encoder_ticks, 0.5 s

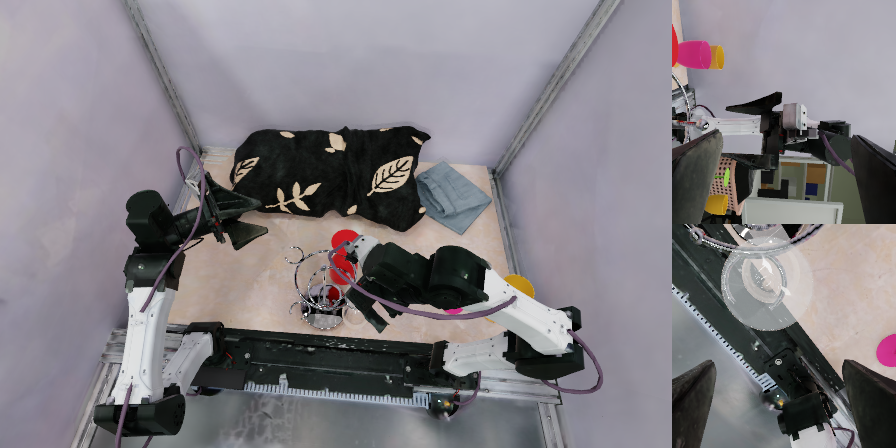R joints 76 70 95 -88 13 19, 80 -112 305, 30 39 -87, 80 -60 1, 89. L joints 6 45 60 -17 64 -87, 192 153 427, 53 -85 -2, 0 -3 100, 88. Camera -179 -30 1000, 54 3 -84, 8 -100 1
2911,2849,3130,1048,2193,2259,89,2119,2558,2727,1854,2780,1054,88

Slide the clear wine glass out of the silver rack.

2925,2855,3112,1050,2198,2264,89,2119,2559,2727,1854,2781,1054,89
